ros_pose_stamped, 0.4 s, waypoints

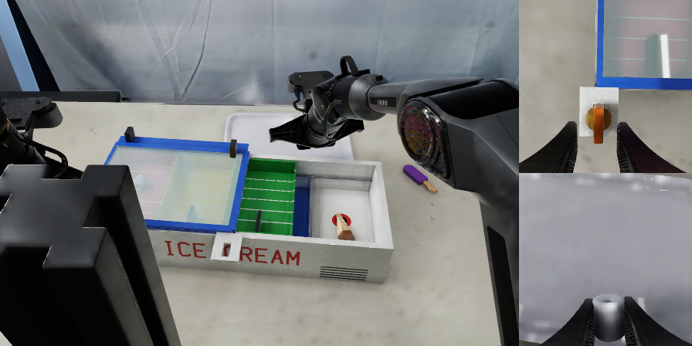R 533 -119 62, 59 11 -80, 19 -98 1, 19. L 262 238 154, 30 -3 -95, -7 -100 1, 27. Camera -157 -48 592, 75 2 -66, 3 -100 0
right_pose: {position: {x: 0.5334, y: -0.1191, z: 0.0615}, orientation: {x: -0.945, y: -0.093, z: -0.312, w: 0.025}}
right_gripper: {position: 0.0186}
left_pose: {position: {x: 0.2625, y: 0.2383, z: 0.1539}, orientation: {x: 0.988, y: -0.035, z: 0.151, w: 0.009}}
left_gripper: {position: 0.0273}

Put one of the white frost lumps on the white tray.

right_pose: {position: {x: 0.5448, y: -0.1171, z: 0.0424}, orientation: {x: -0.942, y: -0.093, z: -0.322, w: 0.028}}
right_gripper: {position: 0.0000}
left_pose: {position: {x: 0.2624, y: 0.2384, z: 0.1540}, orientation: {x: 0.988, y: -0.035, z: 0.151, w: 0.008}}
left_gripper: {position: 0.0284}
